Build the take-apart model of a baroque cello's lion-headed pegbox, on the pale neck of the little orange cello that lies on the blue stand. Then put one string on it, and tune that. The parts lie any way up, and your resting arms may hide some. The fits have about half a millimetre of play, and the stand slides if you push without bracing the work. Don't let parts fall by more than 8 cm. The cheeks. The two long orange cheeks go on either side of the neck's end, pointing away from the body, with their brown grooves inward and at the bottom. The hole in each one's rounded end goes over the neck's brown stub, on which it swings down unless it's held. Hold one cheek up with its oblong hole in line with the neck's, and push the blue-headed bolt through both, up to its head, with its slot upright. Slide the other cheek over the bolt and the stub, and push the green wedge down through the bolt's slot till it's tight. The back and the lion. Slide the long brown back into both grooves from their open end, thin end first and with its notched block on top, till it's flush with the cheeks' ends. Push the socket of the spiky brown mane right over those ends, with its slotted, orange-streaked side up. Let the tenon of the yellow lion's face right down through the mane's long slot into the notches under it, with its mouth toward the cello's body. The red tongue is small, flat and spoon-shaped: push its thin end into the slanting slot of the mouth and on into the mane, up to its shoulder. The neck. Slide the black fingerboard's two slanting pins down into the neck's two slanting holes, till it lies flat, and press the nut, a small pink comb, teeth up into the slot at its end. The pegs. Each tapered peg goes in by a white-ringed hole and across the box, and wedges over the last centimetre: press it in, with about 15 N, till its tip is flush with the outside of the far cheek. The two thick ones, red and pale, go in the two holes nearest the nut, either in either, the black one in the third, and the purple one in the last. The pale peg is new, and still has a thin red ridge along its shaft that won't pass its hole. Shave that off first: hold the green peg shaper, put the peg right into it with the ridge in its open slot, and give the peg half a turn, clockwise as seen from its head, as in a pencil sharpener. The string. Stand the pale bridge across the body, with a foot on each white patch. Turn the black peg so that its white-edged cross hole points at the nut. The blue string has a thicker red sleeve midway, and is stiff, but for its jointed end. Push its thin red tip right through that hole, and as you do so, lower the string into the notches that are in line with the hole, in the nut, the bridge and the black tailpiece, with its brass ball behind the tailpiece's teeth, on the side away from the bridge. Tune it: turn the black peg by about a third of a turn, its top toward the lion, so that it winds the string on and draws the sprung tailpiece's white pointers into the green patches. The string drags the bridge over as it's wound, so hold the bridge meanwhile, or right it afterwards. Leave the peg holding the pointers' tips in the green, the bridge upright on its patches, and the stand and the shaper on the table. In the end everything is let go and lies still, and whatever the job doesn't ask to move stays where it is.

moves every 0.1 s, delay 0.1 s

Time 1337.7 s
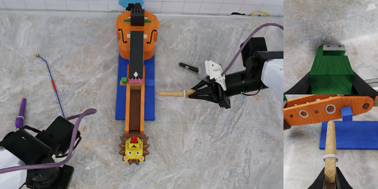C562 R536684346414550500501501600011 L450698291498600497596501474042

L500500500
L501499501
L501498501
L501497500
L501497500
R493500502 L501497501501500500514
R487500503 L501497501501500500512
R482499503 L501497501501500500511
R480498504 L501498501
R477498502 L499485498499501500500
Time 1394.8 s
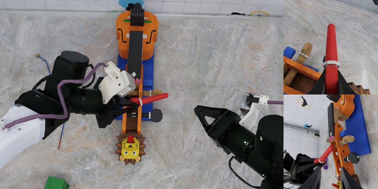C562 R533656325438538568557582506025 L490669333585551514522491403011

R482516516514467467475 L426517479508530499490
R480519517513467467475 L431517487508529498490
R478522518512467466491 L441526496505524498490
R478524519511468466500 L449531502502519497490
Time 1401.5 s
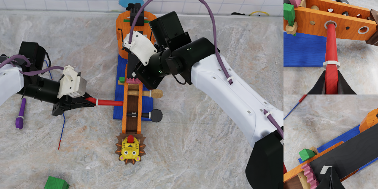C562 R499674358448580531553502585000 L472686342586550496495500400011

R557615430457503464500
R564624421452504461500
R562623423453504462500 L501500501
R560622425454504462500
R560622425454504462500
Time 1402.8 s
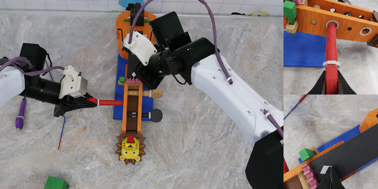C562 R499674358448580531553502585000 L473687342587549497498497400011

R560621425454504462500 L507498500503502501490
R560622425454504462500 L507498500503502501490
R561622425454504462500 L507498500503502501490
R561621425454504462500 L507498500503502501490
R560622425454504462500 L507498500503502501490
R560622425454504462500 L501497500504502501490
R560621425454504462500 L496497501504502501490
R560621425454504462500 L496497502505502501490
R560621425454504462500 L497497503505501501490
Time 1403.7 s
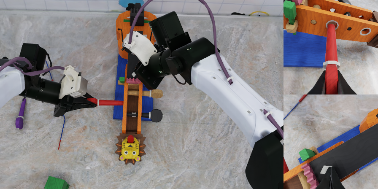C562 R499674358448580531553502585000 L473687342587549497497499400011

R560621425454504462500 L500495502504502500490
R561622425454504462500 L503493501504502499490
R560622425454504462500 L504493500504502499490
R560621425454504462500 L505493499504503499490
R561621425454504462500 L505494500504503499490
R561622425454504462500 L505496500503502499490
R560621425454504462500 L505495501503502499490
R560621425454504462500 L505494502503502499490
R560621425454504462500 L505493501504502499490
R560622425454504462500 L506492501504502499490
R560622425454504462500 L507493500504502499490
R560621425454504462500 L508494500504502499490
R560622425454504462500 L508496501504502500490
R560622425454504462500 L508497501503502500490
R560622425454504462500 L508497501503501501490
R560622425454504462500 L508496501503501501490
R560621425454504462500 L508496501503501501490
R560621425454504462500 L508497501503502501490
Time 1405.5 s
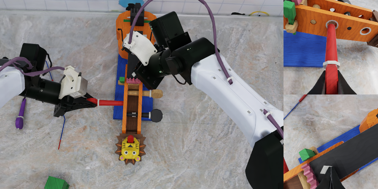C562 R499674358448580531553502585000 L473687342587549497497498400011

R560622425454504462500 L508496501503502501490
R560622425454504462500 L508496501504502501490
R561622425454504462500 L508497501504502501490
R560622425454504462500 L508497501504502501490
R560622425454504462500 L508496501504502501490
R560622425454504462500 L508497501504502501490
R560622425454504462500 L504497500502502500490
R561622425454504462500 L500498498501501500490
R560622425454504462500 L495499500
R560621425454504462500 L490499502501499500490
R560622425454504462500 L491499502
R561621425454504462500 L493499501
R560622425454504462500 L496497500502501501490
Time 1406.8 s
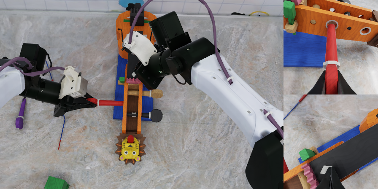C562 R499674358448580531553502585000 L473687342587549497497499400011

R560622425454504462500 L498495499504502501490
R560622425454504462500 L498495499504502501490
R560621425454504462500 L497495499503502501490
R560621425454504462500 L497495499503502501490
R560622425454504462500 L497495499
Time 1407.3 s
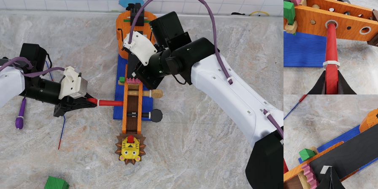C562 R499674358448580531553502585000 L473687342587549497496500400011

R560622425454504462500 L497495499
R561621425454504462500 L497495499
R560621425454504462500 L498495499
R560621425454504462500 L498495500
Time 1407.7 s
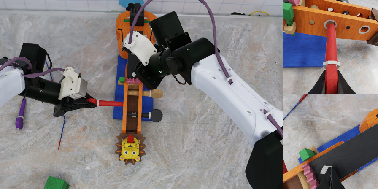C562 R499674358448580531553502585000 L473687341587550496495501400011

R560622425454504462500 L498495500
R560622425454504462500 L499496501
R560621425454504462500 L499497501
R560621425454504462500 L499497501
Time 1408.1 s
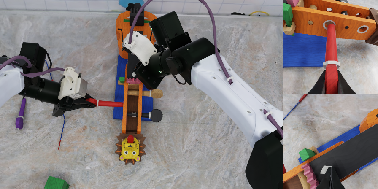C562 R499674358448580531553502585000 L472687341586551495494501400011

R560622425454504462500 L499497501
R560621425454504462500 L499497501
R560622425454504462500 L499497501
R560622425454504462500 L500497501
R560622425454504462500 L500497501
R561621425454504462500 L500497502
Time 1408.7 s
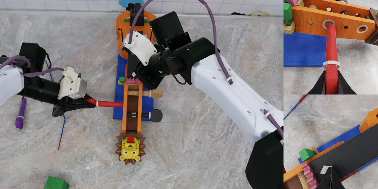C562 R499674358448580531553502585000 L472686341586551495494501400011

R560621425454504462500 L500498501
R560621425454504462500 L500498501
R561622425454504462500 L500498501
R560622425454504462500
R560622425454504462500
R561621425454504462500
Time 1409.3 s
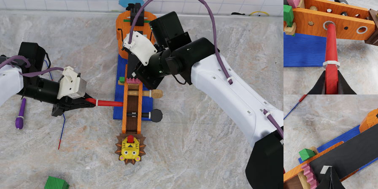C562 R499674358448580531553502585000 L472686341586551496494501400011

R560621425454504462500
R560622425454504462500 L497500501
R560622425454504462500 L493500500
R560621425454504462500 L494500501
R560621425454504462500 L497500500
R560622425454504462500 L503500498498500500490
R560621425454504462500 L506501497
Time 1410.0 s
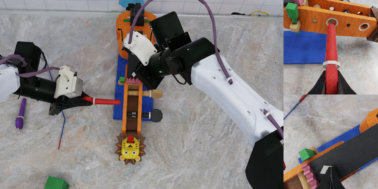C562 R499674358448580531553502585000 L470686342586551498495504400011

R561622425454504462500 L506501497
R560622425454504462500 L506501497
R560621425454504462500 L504501498
R560621425454504462500 L504501498
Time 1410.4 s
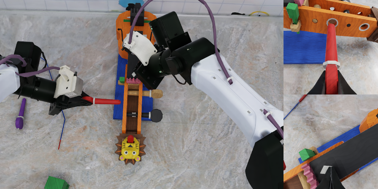C562 R499674358448580531553502585000 L470686342586551498496503400011

R560622425454504462500 L504501498
R561622425454504462500 L504501498
R561622425454504462500 L503501498
R560621425454504462500 L503501498
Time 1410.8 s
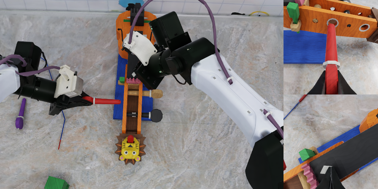C562 R499674358448580531553502585000 L470686342586551498496502400011

R560622425454504462500 L502501499
R560621425454504462500
R561622425454504462500
R560621425454504463500
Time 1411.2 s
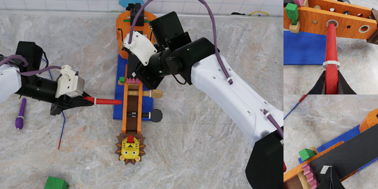C562 R499674358448580531553502585000 L471686342586551497496502400011

R560622425454504462500 L501502499
R561622425454504462500 L502502499
R560621425454504462500 L502503499
R560621425454504462500 L502503499499500499490
R560622425454504462500 L501503499
R561621425454504462500 L500502499
